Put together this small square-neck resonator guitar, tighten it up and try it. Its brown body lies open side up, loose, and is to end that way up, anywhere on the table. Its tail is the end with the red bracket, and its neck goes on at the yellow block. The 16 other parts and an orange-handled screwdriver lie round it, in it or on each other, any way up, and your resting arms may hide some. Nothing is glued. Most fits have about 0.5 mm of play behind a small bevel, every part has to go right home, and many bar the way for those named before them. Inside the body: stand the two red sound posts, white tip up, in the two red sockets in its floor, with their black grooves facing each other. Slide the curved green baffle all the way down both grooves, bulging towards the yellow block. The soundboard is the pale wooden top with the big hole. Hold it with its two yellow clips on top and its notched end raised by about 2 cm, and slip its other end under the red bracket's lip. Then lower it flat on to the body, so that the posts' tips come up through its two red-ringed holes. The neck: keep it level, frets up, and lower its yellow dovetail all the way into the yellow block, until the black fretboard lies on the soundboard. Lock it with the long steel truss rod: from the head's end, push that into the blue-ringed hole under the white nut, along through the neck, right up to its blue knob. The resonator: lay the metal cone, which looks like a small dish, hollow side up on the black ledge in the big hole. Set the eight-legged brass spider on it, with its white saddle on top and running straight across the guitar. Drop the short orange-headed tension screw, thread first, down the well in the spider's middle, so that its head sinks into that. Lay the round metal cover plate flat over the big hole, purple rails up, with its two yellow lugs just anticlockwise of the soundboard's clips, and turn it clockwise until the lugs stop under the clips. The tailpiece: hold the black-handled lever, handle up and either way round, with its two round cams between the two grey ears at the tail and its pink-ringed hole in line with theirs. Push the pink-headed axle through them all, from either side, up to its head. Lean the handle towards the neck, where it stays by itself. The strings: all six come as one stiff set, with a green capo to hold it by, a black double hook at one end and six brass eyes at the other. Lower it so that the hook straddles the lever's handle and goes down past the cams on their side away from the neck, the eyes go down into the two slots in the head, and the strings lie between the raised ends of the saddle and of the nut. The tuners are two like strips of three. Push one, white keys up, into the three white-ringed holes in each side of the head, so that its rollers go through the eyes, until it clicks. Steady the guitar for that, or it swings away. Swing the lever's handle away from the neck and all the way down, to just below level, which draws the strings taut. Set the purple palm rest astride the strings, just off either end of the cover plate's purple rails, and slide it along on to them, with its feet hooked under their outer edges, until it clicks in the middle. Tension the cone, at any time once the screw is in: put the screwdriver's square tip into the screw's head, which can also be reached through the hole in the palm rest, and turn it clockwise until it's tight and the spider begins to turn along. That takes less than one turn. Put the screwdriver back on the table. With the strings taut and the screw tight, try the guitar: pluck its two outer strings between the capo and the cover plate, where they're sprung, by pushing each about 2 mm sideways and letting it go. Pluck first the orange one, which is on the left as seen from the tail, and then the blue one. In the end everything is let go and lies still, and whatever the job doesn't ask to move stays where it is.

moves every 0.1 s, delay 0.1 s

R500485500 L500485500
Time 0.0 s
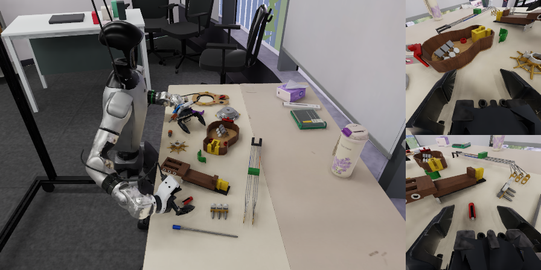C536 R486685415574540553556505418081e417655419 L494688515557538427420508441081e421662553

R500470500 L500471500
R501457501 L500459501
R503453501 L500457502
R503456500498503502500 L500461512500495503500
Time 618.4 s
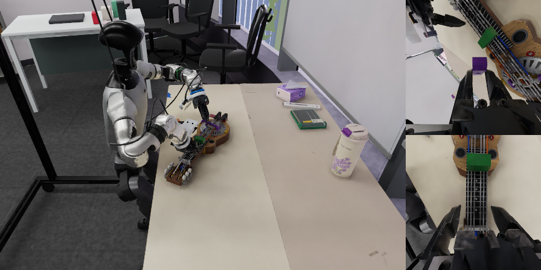C536 R487678465523586545590500455057e451634412 L504663491534571438496567574022e464637558

Re500494499 L504508513516506483490
L504508513516506483490
L504507513516507483490
L504507514516507484490
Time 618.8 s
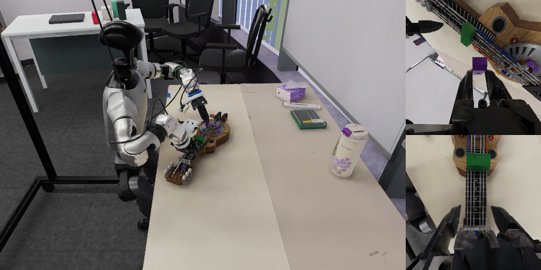C536 R487678465523586545590499455057e451633412 L505666495543574449514551585022e463635559

L504507515516507484490
L503505514516507484490
L503505514516507484490
L502504510511505489490
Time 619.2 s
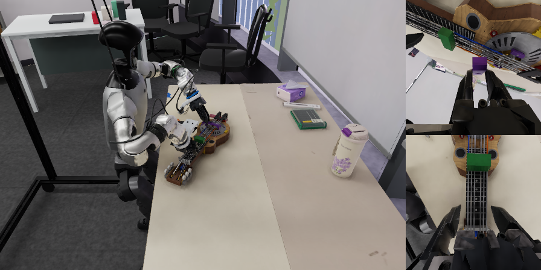C536 R487678465523586545590500456057e451633412 L505668500552575459529530591022e462634561

L502503509510505491490
L501502508509505491490
L501503509510505490490
L502502509510505490490
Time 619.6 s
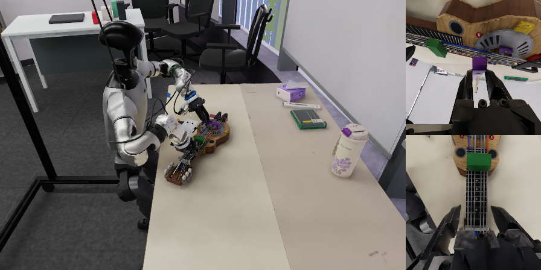C536 R487678465523586545590500455057e451633412 L505669503558573464537516591022e461633562

L501502509510505490490
L501502509510506490490
L501501506507504493490
L502501503504502496490
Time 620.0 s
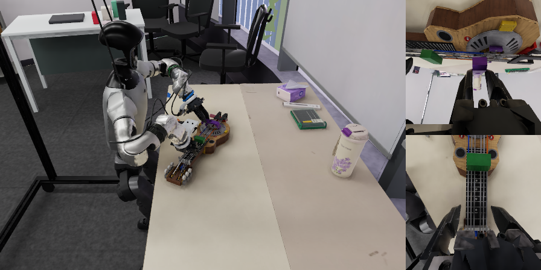C536 R487678465523586545590500455057e451633412 L505670506563571467545502590022e460633563

L502501502
L502500502
hold
L502500501
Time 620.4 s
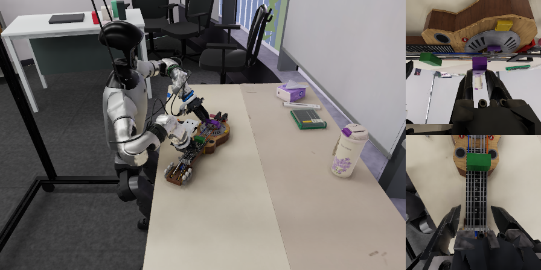C536 R487678465523586545590500455057e451633412 L505670506563570468545500589022e459633563

L502500501
hold
R502507504
R503513507
R503514507
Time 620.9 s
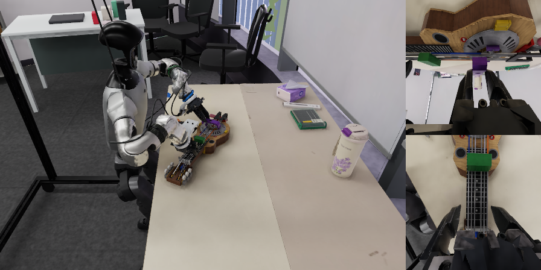C536 R487679467522586546590501456057e452634413 L505670506564570468545500589022e459633563

R503513504
R503511504
R503510504
R503509504
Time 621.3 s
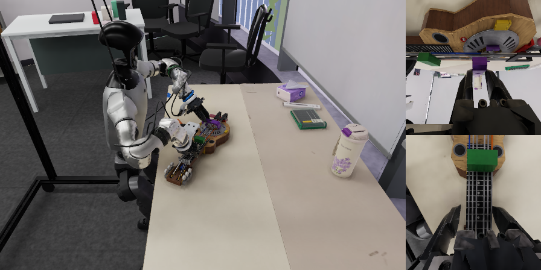C536 R487683468522586545589501455057e453638414 L505670506564570468545500589022e459633563

R502505503
R502505504
R503505503
R503507504
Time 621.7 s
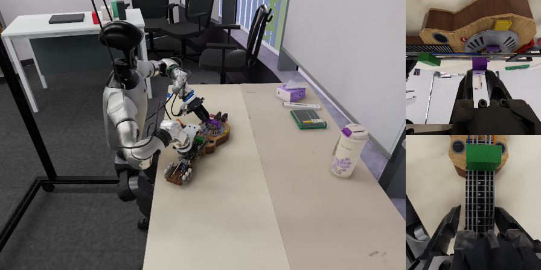C536 R488686469522587545589501455057e454640415 L505670506564570468545500589022e459633563

R502504503
R501502503
hold
hold
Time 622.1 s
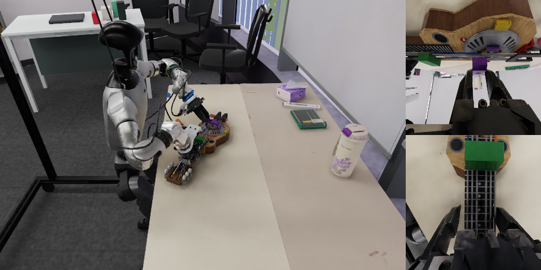C536 R488687469522587545589500455057e455641415 L505670506564570468545500589022e459633563

hold
hold
hold
hold
R500500500500500500472
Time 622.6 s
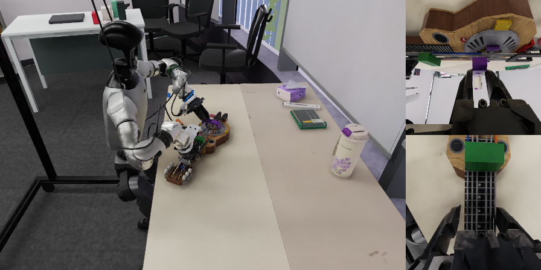C536 R489687470522586545589500455057e455641416 L505670506564570468545500589022e459633563

R500500500500500500472
R500500501501500500483
R499500501501500500486
R499500501501500500486
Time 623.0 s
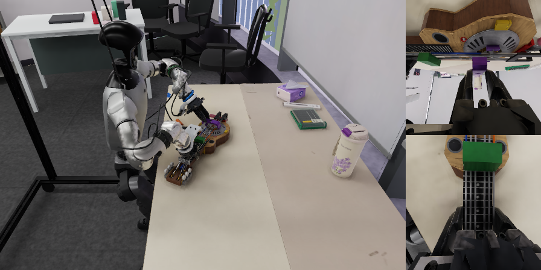C536 R489687469523586544589499455044e455641416 L505670506564570468545500589022e459633563

R499500501501500500486
hold
hold
hold
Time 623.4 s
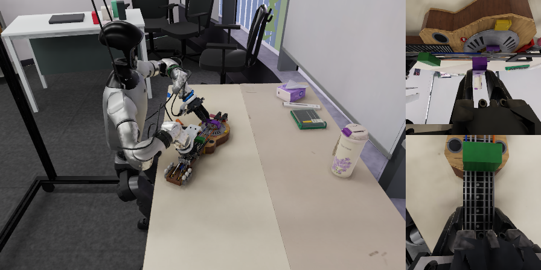C536 R489687469524586545589499455044e455641416 L505670506564570468545500589022e459633563

hold
L500505500
L500508499500501500490
L500510499
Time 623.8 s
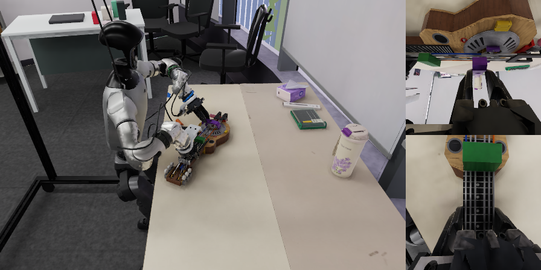C536 R489687469524586545589499455044e454641415 L505671506563570468545500589022e459634563

L500509499501501500490
L500509500
L500508500
L499508500
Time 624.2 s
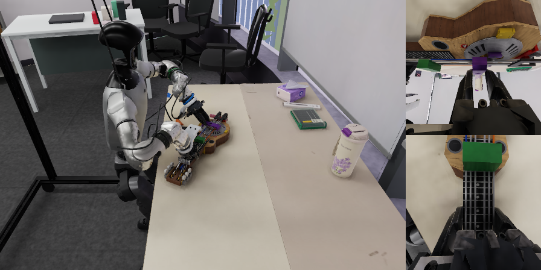C536 R489687469524586545589499455044e454641415 L505674506563571468546499589022e459635562

L500507499
L500505500
L500502500
hold
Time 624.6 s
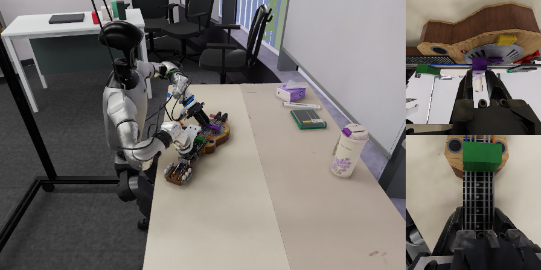C536 R489687469524586545589499455044e454641415 L505676506563571468546499589022e459636562

hold
L499501501
L499502503
L500502502
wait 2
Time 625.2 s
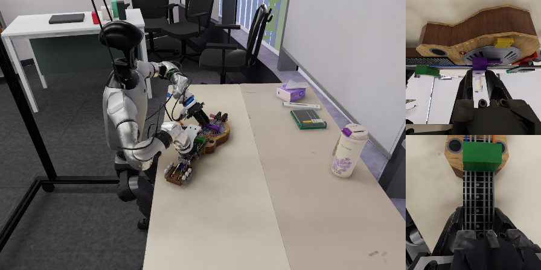C536 R489687469524586545589499455044e454641415 L505676506563571468546499589022e458636562

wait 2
L501500502
L501500503
L502500505
L503500506
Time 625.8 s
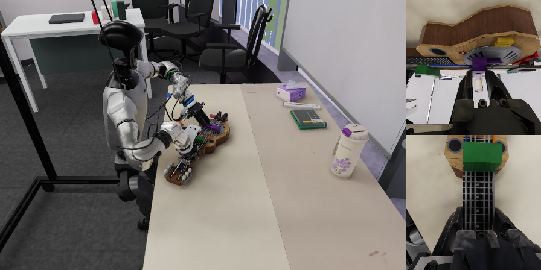C536 R489687469524586545589499455044e454641415 L505676506563571467547500588022e458636563

L504500507
L505500509
L506500511
L506500511
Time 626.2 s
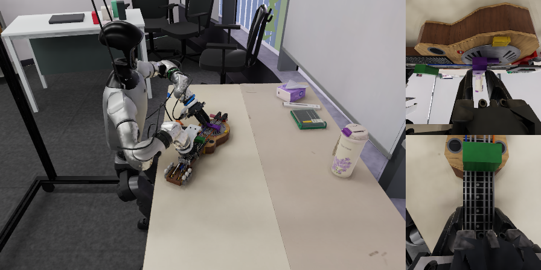C536 R489687469524586545589499455044e454641415 L506676507562570465548502588022e458635563

L507500513
L507501515503498499490
L507501514503498499490
L500500500500500500490
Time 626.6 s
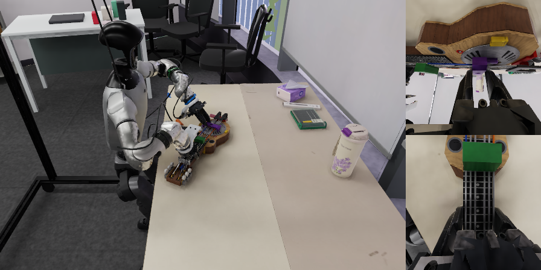C536 R489687469524586545589499455044e454641415 L507676509562570465548502588022e457634564

L500500500500500500490
L500499501
L500500502
L500500502
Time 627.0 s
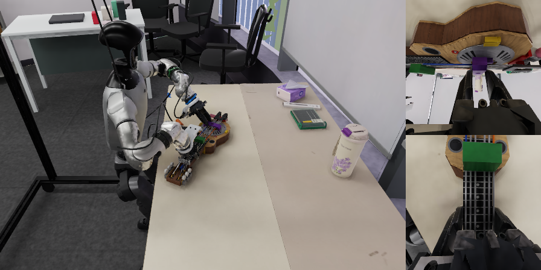C536 R489687469524586545589499455044e454641415 L507676509562570465548502588022e457634564

L500500502
L500500503501499500490
L501500503502498499490
L501500504502498499490
L501500504502498499490
L502500504
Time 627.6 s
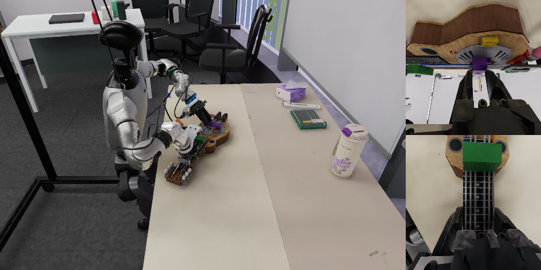C536 R489687469524586545589499455044e454641415 L507676510563570466547500588022e457634564

L503500505
L503500507
L504500508
L504500507
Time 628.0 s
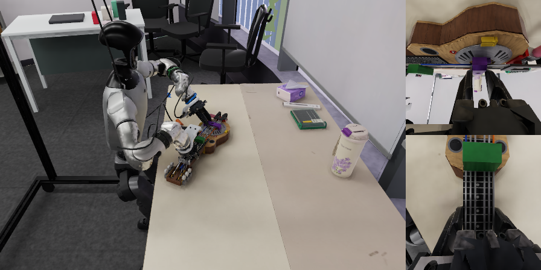C536 R489687470524586545589499455044e454641415 L507676510562570465548501588022e456634564

L504500506
L503500504
L502500503
L502500503
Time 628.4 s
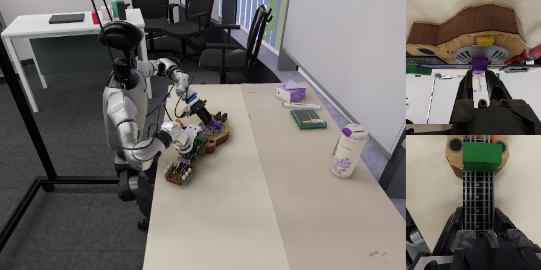C536 R489687470524586545589499455044e454641415 L508676511562570466547500588022e456633565

L502500503
L502500503
L501500502
hold
hold
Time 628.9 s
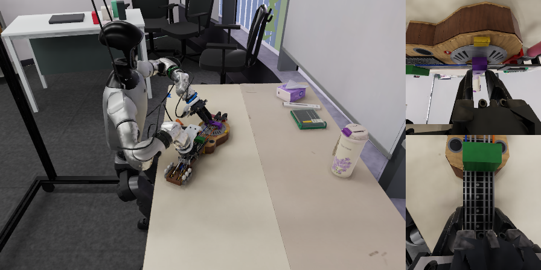C536 R489687470524586545589499455044e454641415 L508676512563570468547499589022e456633565

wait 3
L499500498
L499500498
L499500498
L499500498
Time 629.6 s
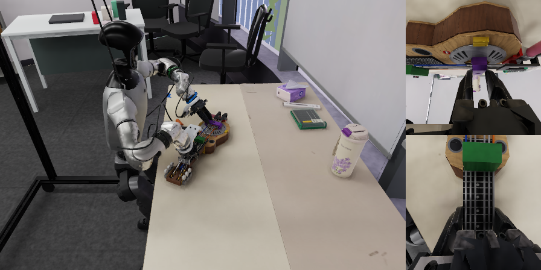C536 R489687470524586545589499455044e454641415 L508676512563570468546499589022e456633565

L499500498
L499500498
L499500498
L499500498
L499500498
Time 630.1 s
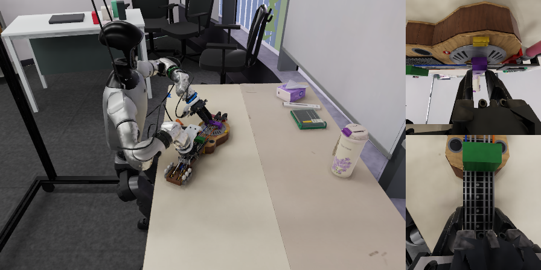C536 R489687470524586545589499455044e454641415 L508676512564570468546498589022e456633565

hold
L499500498
L498500497
L498500497
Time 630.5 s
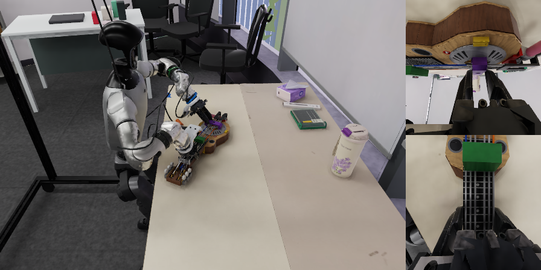C536 R489687470524586545589499455044e454641415 L508676512564570469546498589022e456634565

L498500497
L498500497
L498500497
L498500497
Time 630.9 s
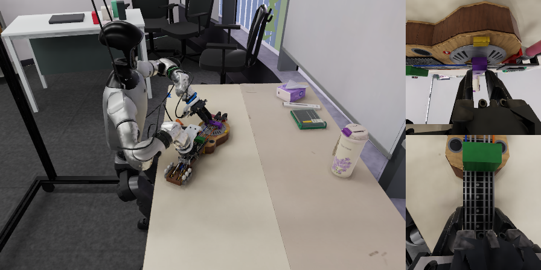C536 R489687470524586545589499455044e454641415 L508676512564570469545498589022e456634565

L498500498
L499500498
hold
hold
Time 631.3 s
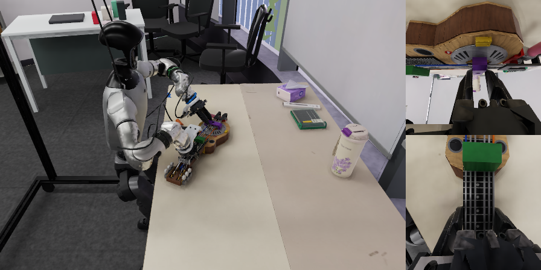C536 R489687470524586545589499455044e454641415 L508676511564570468546498589022e456634564

L500500500500500500515
L500500500500500500515
L500500500500500500511
hold
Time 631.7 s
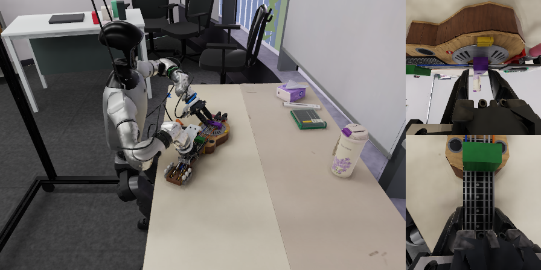C536 R489687470524586545589499455044e454641415 L508676511563570468546499589035e456634564

hold
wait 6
R500500500500500500515
R500500500500500500515
R500500499499500500512
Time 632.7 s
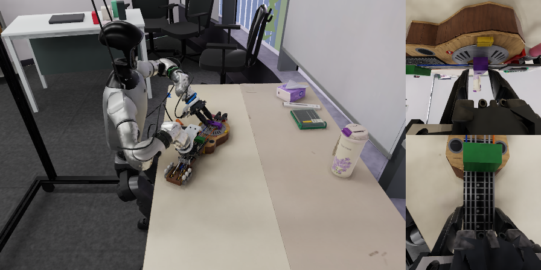C536 R489687470523586546589499455056e454641416 L508676511563570468546499589035e456634564

hold
hold
hold
hold
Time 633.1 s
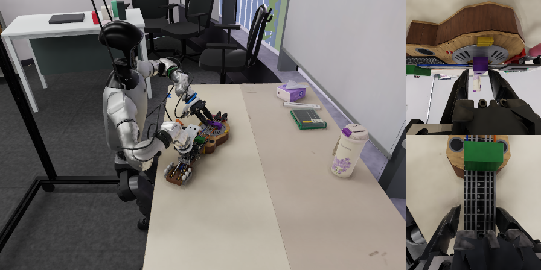C536 R489687470523586545589500455057e454641416 L508676511563570468546499589035e456633565

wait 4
L491490505
L482480509
L481474504494499501500
L485475494489499502500
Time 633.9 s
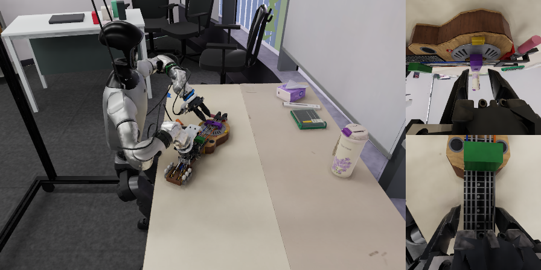C536 R489687470523586545589499455057e455641416 L504671514564570469545498589035e453630567

L495477485482497503500
L501478481479496504500
R497488493 L506479480477495504500
R494475487 L508479482476495504500
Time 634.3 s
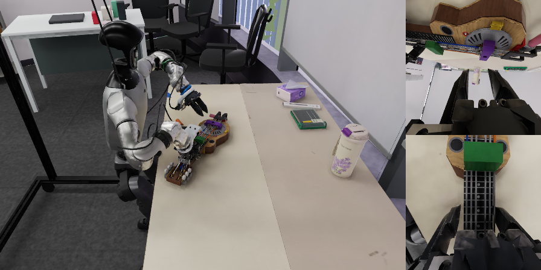C536 R488686469523587545589500455057e454639415 L503663508563564456542520588035e451627568

R493465484 L509477485476494504500
R493463488502500500500 L510476487476494504500
R500463503506501499500 L511475489477494503500
R508463516509502497500 L511477492479494503500
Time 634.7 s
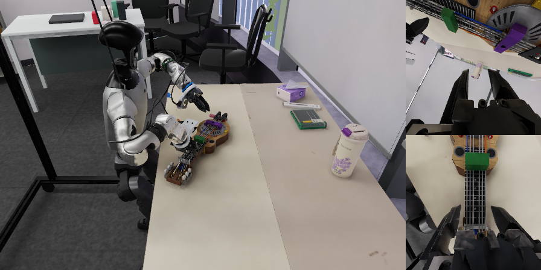C536 R487674465524586546589499455057e452632412 L505656503563553444536545582035e451629568

R508472519508502498500 L509482495484495502500
R511481520507503499500 L508483497485495502500
R514486526508503499500 L508483498485495502500
R517486532509502498500 L509482499484495502500
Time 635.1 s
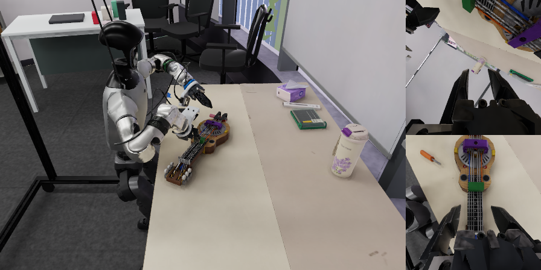C536 R491665474528579555589500455057e457632415 L508650501565544438530560574035e451630568

R517497531507502499500 L510481500484495502500
R519506532505502499500 L510481502484495502500
R520512532505502499500e520513521 L510481502484494502500
R521518528503501497500e515514520 L510482504484494502500
